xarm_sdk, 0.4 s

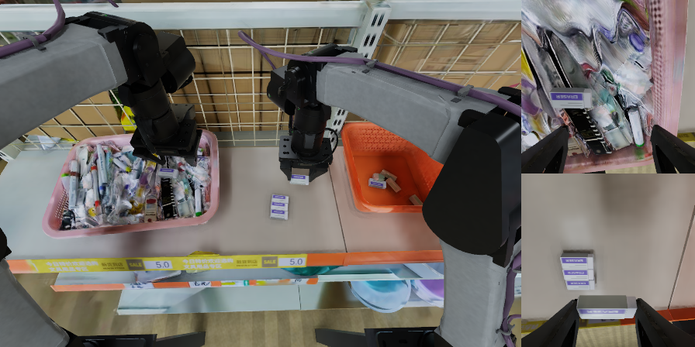R 332 -93 98, -16 -1 -99, -10 -99 2, 41. L 343 166 150, -1 0 -100, -9 -100 0, 62. Camera 56 2 554, 53 -1 -85, -2 -100 0
right.set_servo_cartesian([331.7, -93.1, 98.3, 178.6, 8.9, -6.2])
right.set_gripper_position(390)
left.set_servo_cartesian([343.1, 166.1, 150.0, 180.0, 0.7, -5.0])
left.set_gripper_position(586)

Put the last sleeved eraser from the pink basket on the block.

right.set_servo_cartesian([326.5, -64.0, 69.7, 179.8, 14.3, -7.0])
right.set_gripper_position(297)
left.set_servo_cartesian([344.4, 198.7, 146.3, 180.0, 0.7, -6.0])
left.set_gripper_position(592)
